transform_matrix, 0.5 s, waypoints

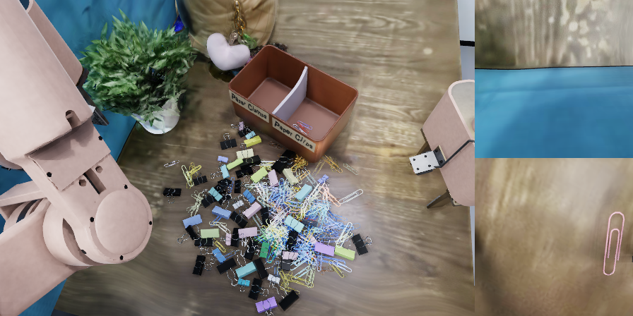R 536 -102 15, -1 0 -100, 95 32 -1, 74. L 423 412 211, 0 -1 -100, -100 1 0, 82. Camera 267 121 592, 40 18 -90, 21 -97 -11
right matrix: -0.319 0.948 -0.010 0.536 0.948 0.319 0.005 -0.102 0.008 -0.008 -1.000 0.015; gripper: 0.074
left matrix: -0.010 -1.000 0.000 0.423 -1.000 0.010 -0.006 0.412 0.006 0.000 -1.000 0.211; gripper: 0.082

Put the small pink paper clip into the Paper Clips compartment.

right matrix: -0.318 0.948 -0.007 0.537 0.948 0.318 0.003 -0.103 0.005 -0.006 -1.000 0.013; gripper: 0.075
left matrix: -0.011 -1.000 0.000 0.423 -1.000 0.011 -0.006 0.412 0.006 0.000 -1.000 0.211
